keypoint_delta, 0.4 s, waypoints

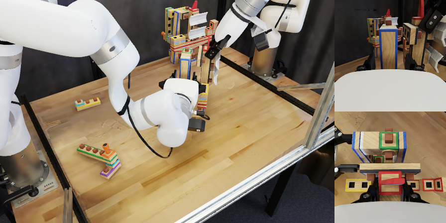R 149 444 852, -49 87 9, 17 0 99, 31. L 60 501 793, 17 0 99, 99 1 -17, 57. Camera 700, 0 64 77, 100 0 0

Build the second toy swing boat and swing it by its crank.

R500500500505500530495500469 L501499517461499506538500493
